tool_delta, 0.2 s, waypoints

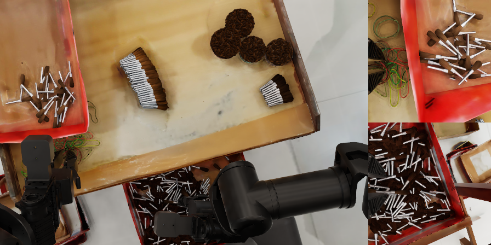R 14 1184 -160, -34 94 1, 5 0 100, 22. L -239 1030 -29, -1 91 42, 100 0 1, 13. Camera 1062, 1 100 5, 100 -1 0

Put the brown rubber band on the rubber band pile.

R500500500500500500501 L508502474499500500501
